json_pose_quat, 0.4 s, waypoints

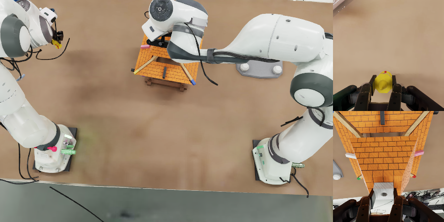R 434 2 351, 50 -8 -86, 14 99 0, 38. L 510 609 100, 24 5 -97, 21 -98 0, 34. Camera -262 -6 1205, 35 0 -94, 5 -100 2
{"right": {"position": [0.434, 0.002, 0.351], "rotation": [0.262, 0.070, 0.962, -0.020], "gripper": 0.038}, "left": {"position": [0.510, 0.609, 0.100], "rotation": [0.014, -0.987, -0.104, -0.122], "gripper": 0.034}}

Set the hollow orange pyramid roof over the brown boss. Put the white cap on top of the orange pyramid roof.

{"right": {"position": [0.433, 0.000, 0.348], "rotation": [0.257, 0.066, 0.964, -0.018], "gripper": 0.000}, "left": {"position": [0.510, 0.609, 0.101], "rotation": [0.015, -0.987, -0.103, -0.124], "gripper": 0.000}}
